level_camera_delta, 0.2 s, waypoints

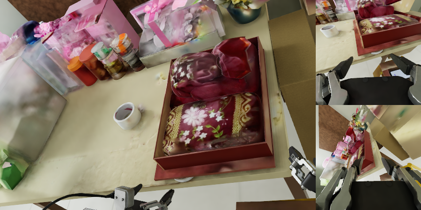R 4 590 338, -17 38 91, 61 77 -21, 57. L -367 642 390, 32 56 77, 92 0 -38, 100. Camera 705, -36 63 69, 87 50 0

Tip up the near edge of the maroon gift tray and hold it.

R476518503494505517492 L515511499497500500500
